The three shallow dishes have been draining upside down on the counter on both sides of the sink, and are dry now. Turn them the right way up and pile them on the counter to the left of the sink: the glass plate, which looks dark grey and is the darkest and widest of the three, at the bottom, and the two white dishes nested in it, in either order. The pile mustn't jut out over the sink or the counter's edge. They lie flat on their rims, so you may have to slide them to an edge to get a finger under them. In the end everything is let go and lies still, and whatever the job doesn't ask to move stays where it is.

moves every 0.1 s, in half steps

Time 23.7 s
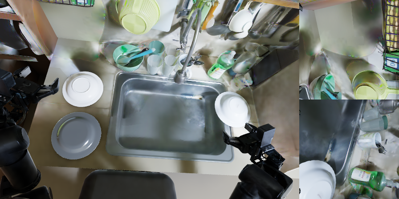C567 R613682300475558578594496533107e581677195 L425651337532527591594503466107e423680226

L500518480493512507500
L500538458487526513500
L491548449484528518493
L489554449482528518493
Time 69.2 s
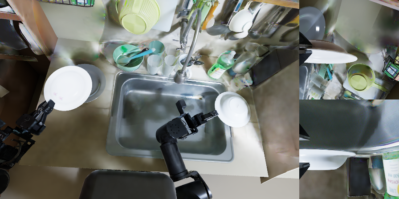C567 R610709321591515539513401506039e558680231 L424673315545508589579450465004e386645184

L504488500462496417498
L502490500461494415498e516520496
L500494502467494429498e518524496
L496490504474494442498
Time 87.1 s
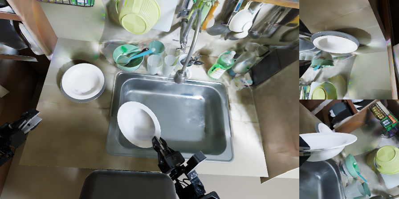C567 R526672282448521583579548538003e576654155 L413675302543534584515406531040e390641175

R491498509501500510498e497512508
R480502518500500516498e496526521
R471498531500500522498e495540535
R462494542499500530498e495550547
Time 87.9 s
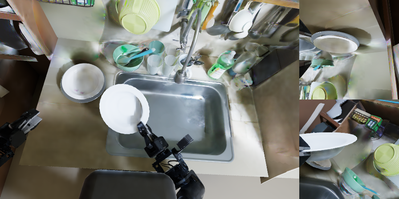C567 R509670297440503580551579535003e575670174 L413675302543534584515406531040e390641175

R412484569490486539498e493558611
R404486568485484536498e492550623
R398488567483480532498e493540631
R396492563481478526498e494528637
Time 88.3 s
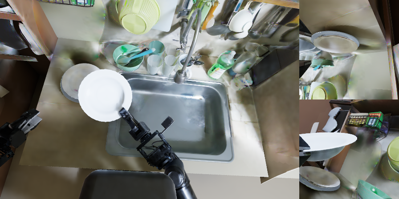C567 R490669309431497572525593527003e574679198 L413675302543534584515406531040e390641175

R396498563478476520498e494516641
R397502559477476512498e494502643
R405510558476478504498e494490641
R415516557476480498498e496478637
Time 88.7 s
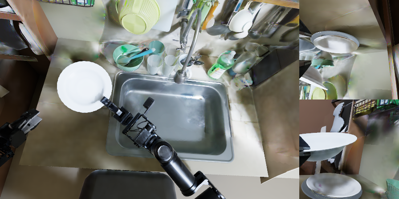C567 R471673320420505560513599510003e573679225 L413675302543534584515406531040e390641175

R429524557475482492498e495466629
R446528558479486488498e496458621
R462530560480490484498e497450611
R478530561480494482498e496446599
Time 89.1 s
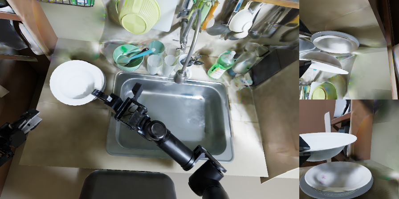C567 R461680331416522550521597492003e572671247 L413675302543534584515406531040e390641175

R492526563484498482498e496446585
R502520560486500481498e495448573
R507516554488502483498e496452561
R509508547493502487498e497458547
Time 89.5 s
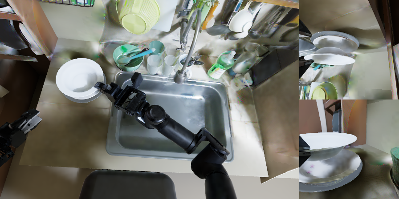C567 R462685341420537547532593481003e572662260 L413675302543534584515406531040e390641175

R510506535495502488498e497470532
R506502523497502494498e498482520
R499498510e497492508
R498498504
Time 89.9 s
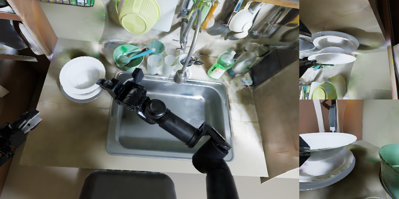C567 R463686345422541547535591479003e572659264 L413675302543534584515406531040e390641175

hold
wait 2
R496504502
R496508500
R496510500
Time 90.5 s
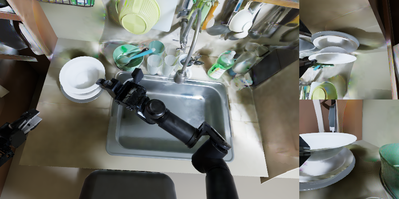C567 R463686345422541547535591478003e571659264 L413675302543534584515406531040e390641175

R496510500
R496512498
R496512496
R496512496e503492506
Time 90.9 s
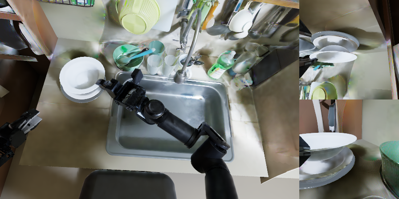C567 R462688345422541547535591479003e571659264 L413675302543534584515406531040e390641175

R496512498e503492508
R502508502
R502508504
R500510502
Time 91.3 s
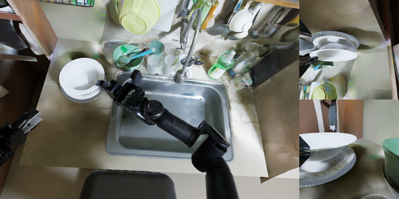C567 R462690345422541547535591478003e571658265 L413675302543534584515406531040e390641175

R498510500
R496510498
R496508498
R498508498
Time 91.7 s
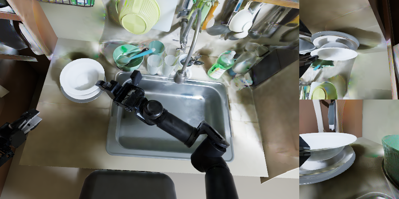C567 R462691346422541547535591478003e570658265 L413675302543534584515406531040e390641175

R496510498e501492506
R496512498e501492508
R500512500
R502510502
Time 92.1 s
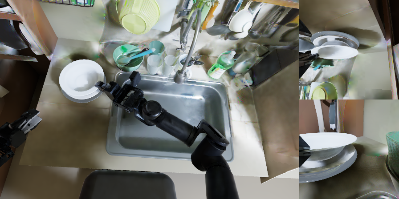C567 R461693345422541547535591479003e570657266 L413675302543534584515406531040e390641175

R500512502
R498512500
R498510498
R498510498
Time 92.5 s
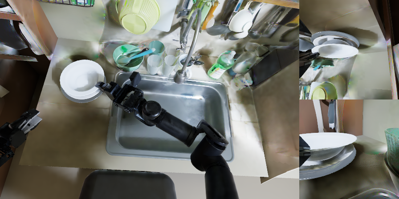C567 R461694345422541547535591478003e569657266 L413675302543534584515406531040e390641175

R498512498
R498514498
R498510496e501492506
R500510496e503492506
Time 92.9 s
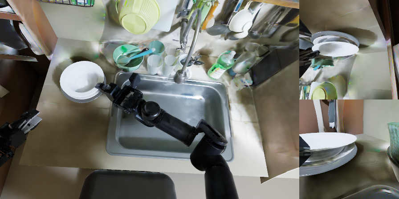C567 R460696345422541547535591478003e569657267 L413675302543534584515406531040e390641175

R502508500
R502512502
R502512502
R502514500
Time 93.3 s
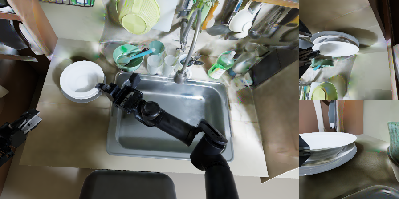C567 R460697345421540547534592479003e569656267 L413675302543534584515406531040e390641175

R504516500
R504520498
R504520498
R504518498
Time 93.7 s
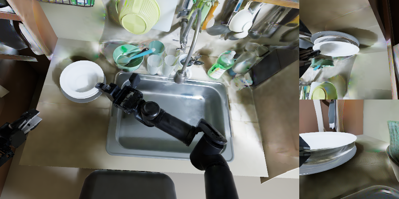C567 R460697346421539547534592479003e568657267 L413675302543534584515406531040e390641175

R504516498
R506516497
R500500500500500500498
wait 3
R500500500500500498514
R500500500500500496514
R510492495500500498514
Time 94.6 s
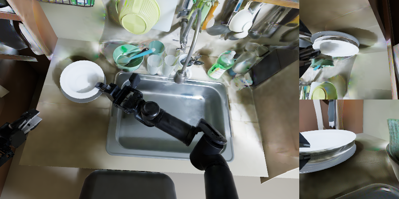C567 R460697345422541547535591479015e569657267 L413675302543534584515406531040e390641175

R517486488500500500506
R527490489500500498505
R527494487
R531488487
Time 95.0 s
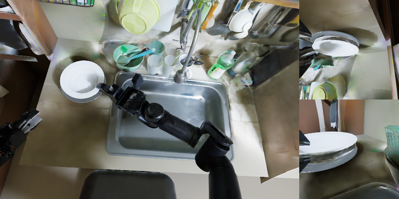C567 R464695343421541546536591480021e574656265 L413675302543534584515406531040e390641175

R533484485
R542468480498502500509
R548456475498502500509
R550450475500500500516
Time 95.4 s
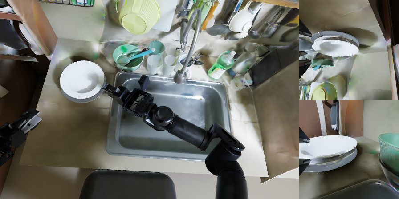C567 R471689339422541546535591479029e583656263 L413675302543534584515406531040e390641175

R548452475500500500512
R529472487500502500507
R512492497
hold
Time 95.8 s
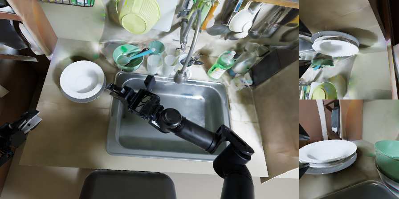C567 R476683336421541547535591479040e589654260 L413675302543534584515406531040e390641175

hold
hold
hold
hold
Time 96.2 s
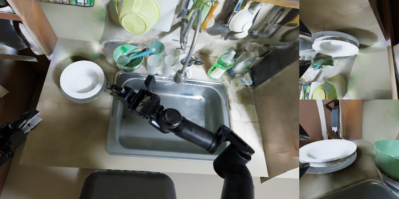C567 R476683336422541547535591479040e589654260 L413675302543534584515406531040e390641175

hold
hold
hold
hold
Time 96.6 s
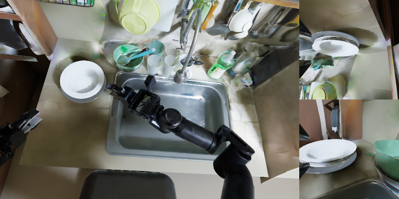C567 R477683336422541547535591479040e589654260 L413675302543534584515406531040e390641175

hold
hold
hold
hold
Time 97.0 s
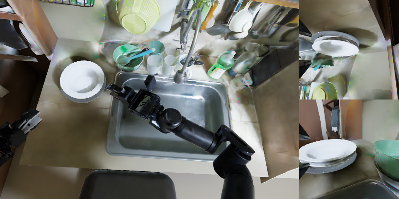C567 R477683336422541547535591479040e589654260 L413675302543534584515406531040e390641175

hold
hold
hold
hold
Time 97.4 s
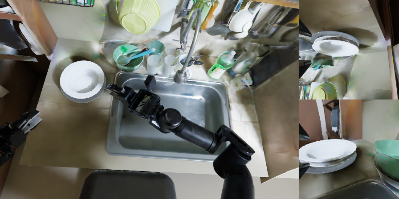C567 R477683336422541547535591479040e589654260 L413675302543534584515406531040e390641175

done
